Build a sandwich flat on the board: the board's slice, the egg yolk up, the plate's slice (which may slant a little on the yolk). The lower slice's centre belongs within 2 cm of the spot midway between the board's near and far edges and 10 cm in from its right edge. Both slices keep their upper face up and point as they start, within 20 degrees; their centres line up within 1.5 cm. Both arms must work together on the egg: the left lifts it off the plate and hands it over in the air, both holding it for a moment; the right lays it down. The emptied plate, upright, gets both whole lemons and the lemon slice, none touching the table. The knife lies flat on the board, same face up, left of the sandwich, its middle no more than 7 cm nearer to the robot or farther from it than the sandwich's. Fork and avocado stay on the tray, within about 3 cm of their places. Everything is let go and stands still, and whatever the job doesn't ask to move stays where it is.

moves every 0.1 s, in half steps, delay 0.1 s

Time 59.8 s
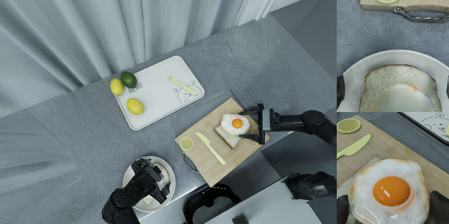C569 R570671304418556512513498599085 L491671260541583539568501426099

R501508494
R501504494
R500502496
R500500496
R498500495
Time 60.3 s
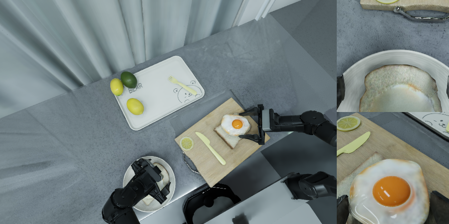C569 R570673304418556512514499599085 L491671260541583539568501426099

hold
hold
hold
R498510499 L507512503
R498520499 L515522507498496499500
R500518500 L515534507
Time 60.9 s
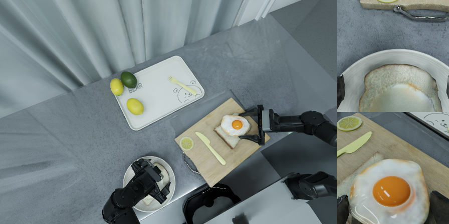C569 R570673304418556511513500599085 L491671260541583539568501427099

R499510502 L515538507
R501504503500502500515 L510526507
R501504503501502498515 L508510506
R501504503501502498508 L506500505
R501504503 L507498503
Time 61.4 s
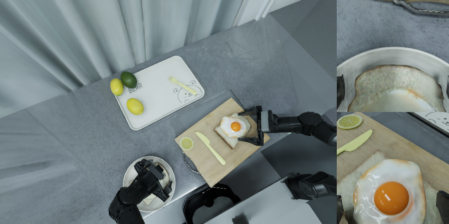C569 R570675303417555511513500599099 L492678260539583539570500429099

R502504501 L507498503
L505498503
L505498503
L504498502
R516474499
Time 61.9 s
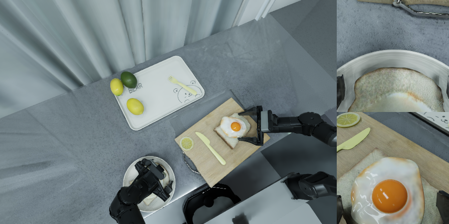C569 R570675304418556512514500599099 L493677261540583539570500428099

R535450496500502500500
R531450495
R545452503500512500500
R560458512501526498500
R555466514501526498500
